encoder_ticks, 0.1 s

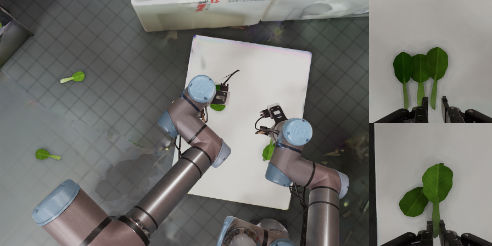R joints 70 -94 132 -128 -90 -8, 399 -280 83, 0 0 -100, 19 98 0, 12. L joints 47 -70 102 -121 -91 -125, 514 -16 95, -1 0 -100, -99 12 1, 22. Camera 381 -3 1340, 4 4 -100, 2 -100 -4
2850,979,3552,595,1023,1960,12,2584,1251,3203,666,1016,622,22

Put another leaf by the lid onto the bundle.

2851,954,3531,641,1021,1777,0,2585,1235,3188,695,1016,462,63
